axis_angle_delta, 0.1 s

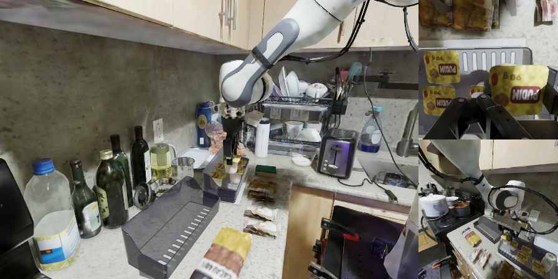R 544 -109 163, -3 -3 -100, -22 98 -2, 60. Camera 200 578 487, 52 -80 -31, -84 -55 1

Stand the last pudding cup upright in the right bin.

position: 0.6 -2.3 -1.1; rotation: 0.29 -0.77 0.56 3.6; gripper: 1.9
